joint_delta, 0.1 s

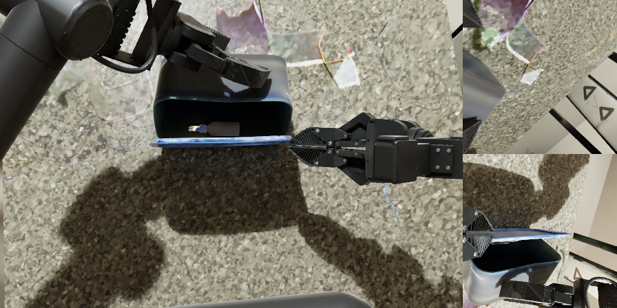R joints -7 -76 36 -128 -21 7 31, 342 -109 144, 21 75 -62, 95 -2 30, 3. L joints -46 19 -42 -81 49 72 -29, 473 -52 99, 1 -76 -65, -68 -48 55, 108. Camera 145 4 894, 23 -3 -97, -1 -100 2

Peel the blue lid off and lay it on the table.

R536511504633483303531497 L492517465515537488527500
